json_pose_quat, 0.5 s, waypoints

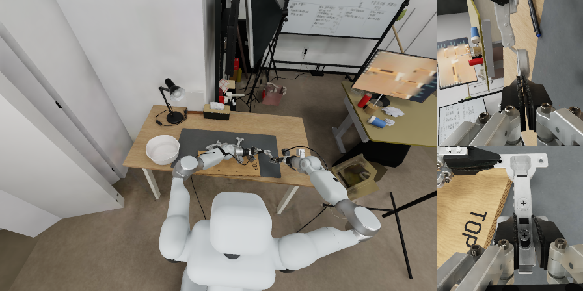R 626 -292 101, 53 46 -71, 36 -88 -31, 16. L 687 -230 101, 37 -88 -31, -8 31 -95, 2. Camera -124 51 1162, 62 3 -79, 7 -100 2
{"right": {"position": [0.626, -0.292, 0.101], "rotation": [0.210, -0.916, -0.125, -0.317], "gripper": 0.016}, "left": {"position": [0.687, -0.230, 0.101], "rotation": [0.129, -0.140, 0.798, -0.572], "gripper": 0.002}}

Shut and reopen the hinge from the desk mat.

{"right": {"rotation": [0.210, -0.917, -0.124, -0.317], "gripper": 0.000}, "left": {"position": [0.685, -0.233, 0.110], "rotation": [0.258, 0.053, 0.809, -0.525], "gripper": 0.000}}
